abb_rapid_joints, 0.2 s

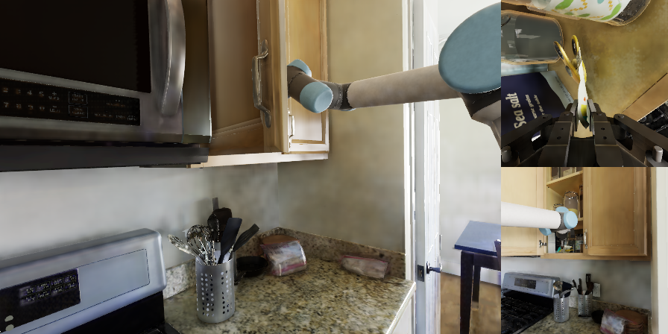R joints -196 -71 66 -120 -52 49, 771 78 567, 61 47 -64, -51 -40 -76, 11. Camera 178 614 497, 69 -72 -4, -72 -69 -3
MoveAbsJ [-195.8,-71.4,66.0,-119.9,-52.2,48.8], vmax, fine, tool0;
g_MoveTo 10.6;

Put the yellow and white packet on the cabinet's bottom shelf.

MoveAbsJ [-195.7,-71.1,66.7,-120.8,-52.3,48.9], vmax, fine, tool0;
g_MoveTo 0.0;
